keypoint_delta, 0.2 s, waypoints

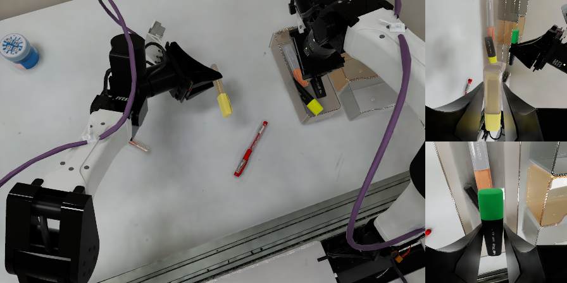R 224 663 332, 11 95 29, 95 -18 24, 25. L 2 643 312, 80 35 49, 33 -94 12, 21. Camera 753, 0 97 25, 100 0 0

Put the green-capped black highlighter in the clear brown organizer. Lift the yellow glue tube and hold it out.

R506540499533495506485503494 L500500500493520497507480503
